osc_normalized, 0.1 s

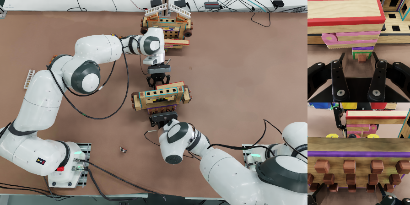R 244 23 25, 77 12 -63, 16 -99 0, 88. L 377 37 18, -73 -7 -68, -13 99 3, 51. Camera -49 58 1044, 33 1 -95, 1 -100 -1

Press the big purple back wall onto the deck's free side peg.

[0.001, 0.004, 0.001, 0.000, 0.000, 0.000, -1.00, 0.002, 0.000, -0.001, 0.000, 0.000, 0.000, -0.14]
